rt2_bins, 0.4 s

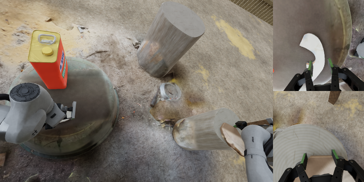R 555 -747 450, 30 -32 -90, -74 -68 0, 76. L 413 338 270, 0 0 -100, -93 -37 0, 50. Camera 292 112 1028, 48 -21 -85, 16 -93 32

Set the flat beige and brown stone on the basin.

0 125 128 129 126 128 124 35 128 128 128 128 128 128 111
